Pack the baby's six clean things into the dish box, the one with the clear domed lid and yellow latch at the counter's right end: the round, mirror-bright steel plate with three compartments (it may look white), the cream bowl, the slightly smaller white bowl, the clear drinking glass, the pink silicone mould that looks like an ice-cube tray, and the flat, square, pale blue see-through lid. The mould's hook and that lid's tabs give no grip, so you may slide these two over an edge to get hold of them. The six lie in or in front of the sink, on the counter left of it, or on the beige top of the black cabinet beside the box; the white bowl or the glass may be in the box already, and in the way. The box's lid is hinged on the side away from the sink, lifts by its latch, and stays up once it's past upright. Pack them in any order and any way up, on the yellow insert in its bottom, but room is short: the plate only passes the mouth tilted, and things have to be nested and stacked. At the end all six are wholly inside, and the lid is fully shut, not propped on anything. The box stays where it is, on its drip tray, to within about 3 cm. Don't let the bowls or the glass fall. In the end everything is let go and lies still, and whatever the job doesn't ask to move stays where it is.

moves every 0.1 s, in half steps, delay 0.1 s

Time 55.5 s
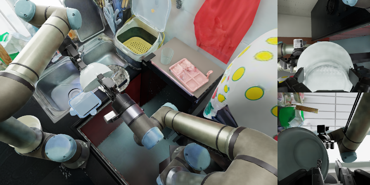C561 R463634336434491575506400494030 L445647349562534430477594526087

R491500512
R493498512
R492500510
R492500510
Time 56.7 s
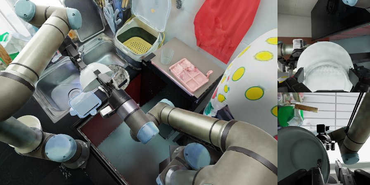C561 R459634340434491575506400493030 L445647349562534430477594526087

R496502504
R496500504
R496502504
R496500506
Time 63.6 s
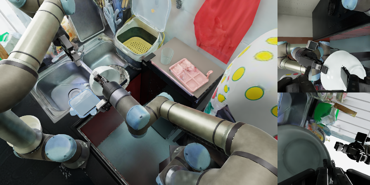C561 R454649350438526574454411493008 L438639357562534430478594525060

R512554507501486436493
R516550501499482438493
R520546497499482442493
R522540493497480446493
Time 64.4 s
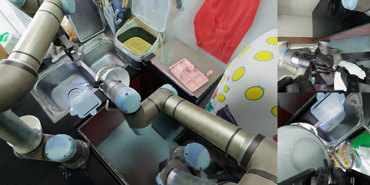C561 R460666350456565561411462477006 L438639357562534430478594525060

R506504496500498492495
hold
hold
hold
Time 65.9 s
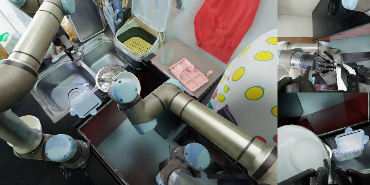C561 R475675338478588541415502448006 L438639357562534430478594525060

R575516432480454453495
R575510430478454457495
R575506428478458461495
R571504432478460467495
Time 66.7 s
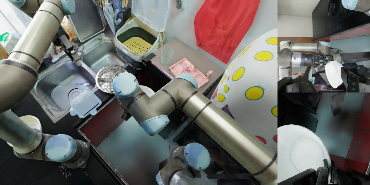C561 R497678316505599513452514413006 L438639357562534430478594525060

R511498487496494496495
R502498496
R500500500
hold
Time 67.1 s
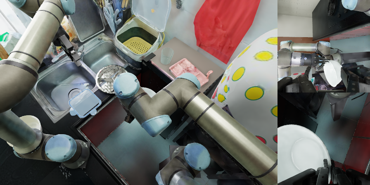C561 R500677314508599511457513411006 L438639357562534430478594525060

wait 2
L500504500500500502500
L500516504500502506500
L500534508502506510500
L503554512505510514500
L503572518507510518500
L503586524507512524500
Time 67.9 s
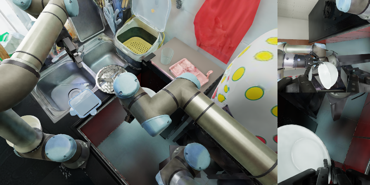C561 R500677314508599511457513411006 L438647359556541428471591529060

L503598530509512528500
L508610536514512531500
L510620542518510533500
L512626549520508537500
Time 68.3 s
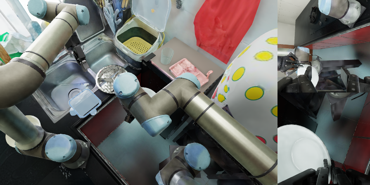C561 R500677314508599511457513411006 L439664364544554428460583537060

L513630555522506537500
L517632561526504539500
L521630565528502537500
L525626569532498536500
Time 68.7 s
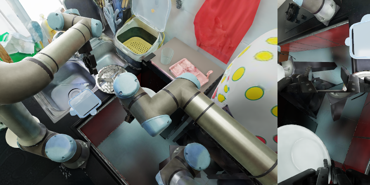C561 R500677314508599511457513411006 L442687375526572436444565551060

L529620571534494534500
L534612572536490532500
L538602572537488528500
L537592568537486524500
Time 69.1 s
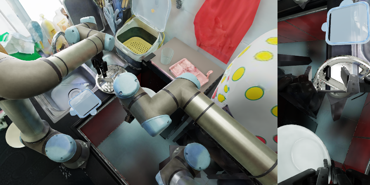C561 R500677314508599511457513411006 L448710390510590457429536560060

L539582564537486520500
L541570562535484516500
L541558556535484512500
L538548548533482510500
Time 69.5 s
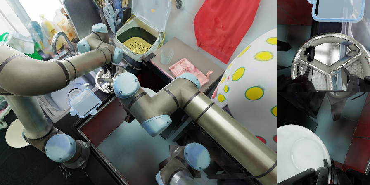C561 R500677314508599511457513411006 L455722400503597477421516559060

L534540540528484507500
L530532535524486505500
L523524527520488503500
L519516519514490501500
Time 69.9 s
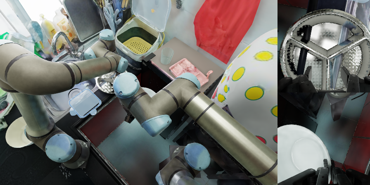C561 R500677314508599511457513411006 L461729408500600495415503553060

L510510509508494500500
L504504504
hold
hold
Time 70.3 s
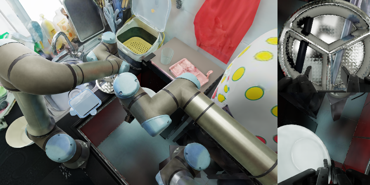C561 R500677314508599511457513411006 L463731410500600500413500550060

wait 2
L496512502500502500492
L494524504500502500492
L490534504500502500493
L490532504
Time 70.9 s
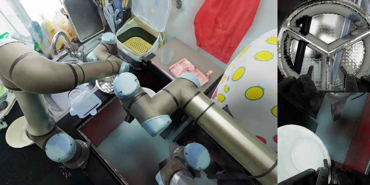C561 R500677314508599511457513411006 L463733410500600500414500551051

L492520502
L496520500
L498522498
L498528500
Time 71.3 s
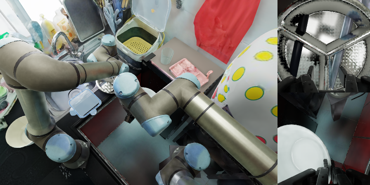C561 R500677314508599511457513411006 L462737411500600500414500551052

L498524500
L498522500
L498520498
L498514500
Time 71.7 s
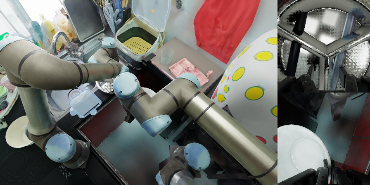C561 R500677314508599511457513411006 L462741411500600500414500551052

L498508498
hold
L500502500500502500460
L500502500500502500460
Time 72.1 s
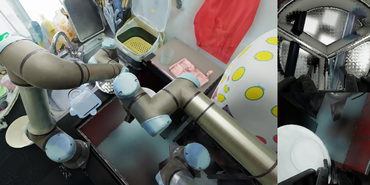C561 R500677314508599511457513411006 L462742411500600500414500551051

L500502500500502500460
L500502500500500500464
L500502500500500500476
L500502500500500500476
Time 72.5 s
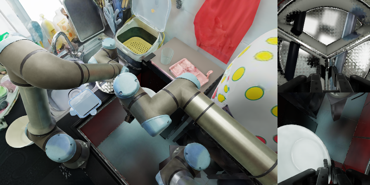C561 R500677314508599511457513411006 L462742411500600500414500551024

L500502500500500500476
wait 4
L498492498
L498484498
L498476498
L502472502
L502472504
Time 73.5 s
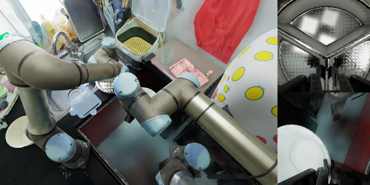C561 R500677314508599511457513411006 L461740410500600499414500551024

L502472504
L500480502
L500488502
L500496502
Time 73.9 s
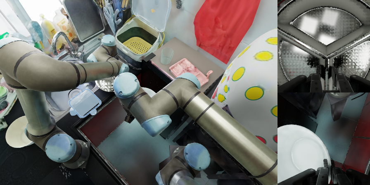C561 R500677314508599511457513411006 L461736411500600499414500551024

hold
L500496502
L500496502
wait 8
L513442517507502486490
L535306550524508451490
L543170568542516424490
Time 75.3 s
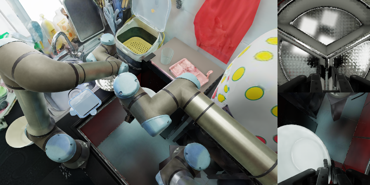C561 R500677314508599511457513411006 L463730412505600502415504552024

L526244547533512442490
L509318520526510465490
L502436504509504488490
L502446504508504490490
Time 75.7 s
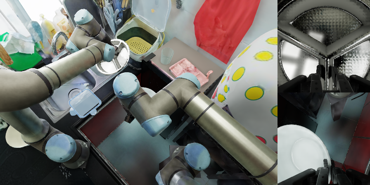C561 R500677314508599511457513411006 L467684420540589521424520561023

hold
hold
hold
hold
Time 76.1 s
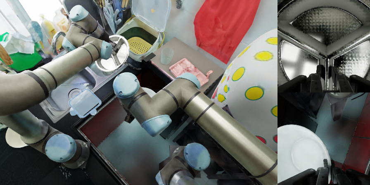C561 R500677314508599511457513411006 L467684420540589520424520561023

L517492523504498496490
L564464583515498485490
L622428656529498471490
L666406700538498460490
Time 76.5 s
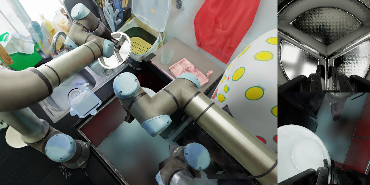C561 R500677314508599511457513411006 L477678433547584528425521562023

L672406698540500456490
L650420661536502460490
L601448603525502473490
L548480544509502488490
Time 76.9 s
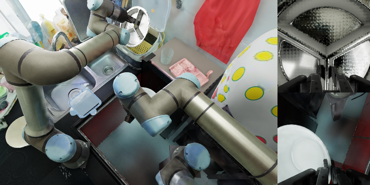C561 R500677314508599511457513411006 L502664462564564543430524567023

L514496509
hold
hold
hold
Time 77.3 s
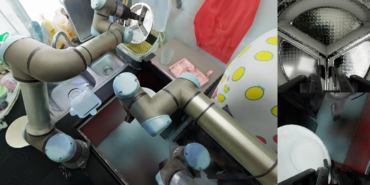C561 R500677314508599511457513411006 L506663465566561544432525568023

L500554510502496506490
L501666526505492522490
L495768530508486536490
L491748520506490534490
L492636506503494518490
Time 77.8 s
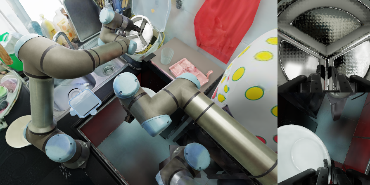C561 R500677314508599511457513411006 L505693469555567549425513565023

L498538500
L502502498
hold
hold
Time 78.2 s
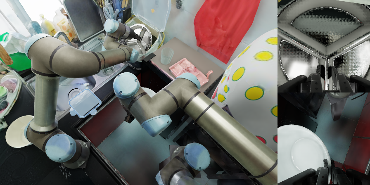C561 R500677314508599511457513411006 L504704470551570551424509564023

hold
L504512502496500504490
L506524504490500508490
L508534506489500513490
L506532506489500513490
L506532506487500513490
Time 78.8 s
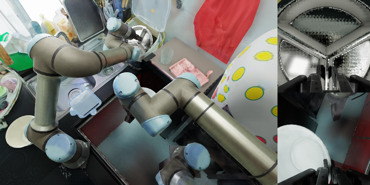C561 R500677314508599511457513411006 L505708470546576546423508564023

L506532506485500515490
L506534506481500519490
L506532506481500521490
L506532508477500523490
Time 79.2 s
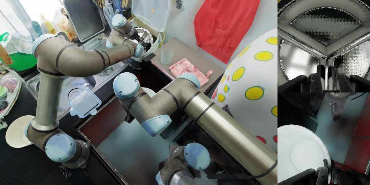C561 R500677314508599511457513411006 L506714472537585537422507563023

L508534506477500523490
L506534506477500523490
L506534504477500523490
L502534502479500521490
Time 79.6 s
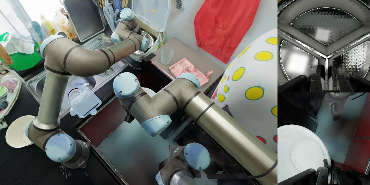C561 R500677314508599511457513411006 L507719472526593526422505562023

L504534502479500521490
L500536500483500517490
L502534500483500517490
L498532498485500515490
